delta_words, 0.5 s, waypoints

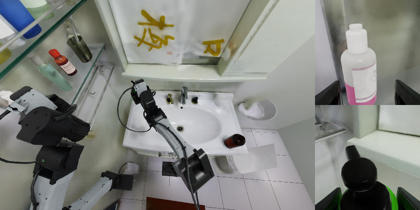R -135 489 405, -47 11 87, 88 -1 48, 56. L -393 284 171, -90 -3 44, 44 3 90, 58. Camera 828, -3 86 50, 100 4 0

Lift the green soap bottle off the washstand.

R right 15 up 119 away 23 tipaway 2 cw 7 tipleft 1 close 38 L right 54 up 4 away 31 tipaway 1 cw 11 open 6
